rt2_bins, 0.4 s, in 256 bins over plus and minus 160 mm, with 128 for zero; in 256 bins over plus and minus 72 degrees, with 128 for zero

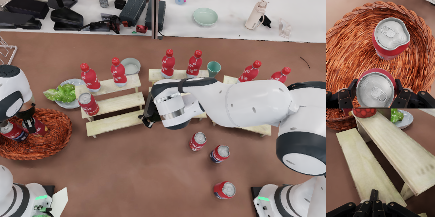R 370 75 75, 14 70 -70, 98 -20 0, 0. L 309 569 93, -17 26 -95, 85 53 0, 67. Camera -4 12 938, 44 -5 -90, 0 -100 5

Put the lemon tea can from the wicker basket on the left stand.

0 128 128 128 128 128 128 255 128 127 134 128 128 128 178
